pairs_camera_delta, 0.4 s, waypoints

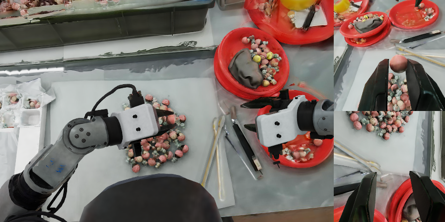R 157 9 553, -65 0 76, -19 -97 -16, 35. L 5 18 540, 85 -14 50, 22 97 -10, 17. Camera 675, 0 -30 -95

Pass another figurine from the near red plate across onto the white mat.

R: position x=+108 y=+43 z=+40 rotation rx=+3.5 ry=+24.9 rz=-11.0 grip=+1 | L: position x=-116 y=+49 z=+60 rotation rx=-11.3 ry=-7.4 rz=-11.2 grip=-17
